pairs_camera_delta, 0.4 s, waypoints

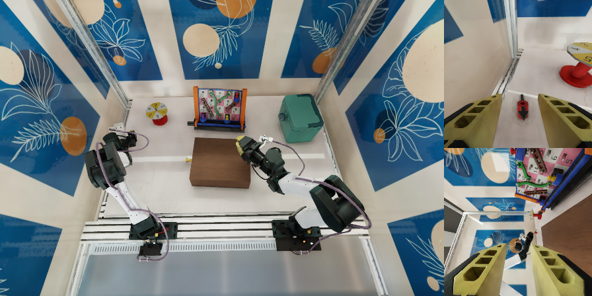R 70 -27 894, -68 -62 38, 2 51 86, 34. L -497 -75 1087, -23 -59 77, 97 -22 12, 53. Camera 973, -1 -50 -87

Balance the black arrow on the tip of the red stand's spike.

R: grip=+1 | L: position x=+4 y=+26 z=+50 rotation rx=-2.4 ry=+1.0 rz=-1.1 grip=-8
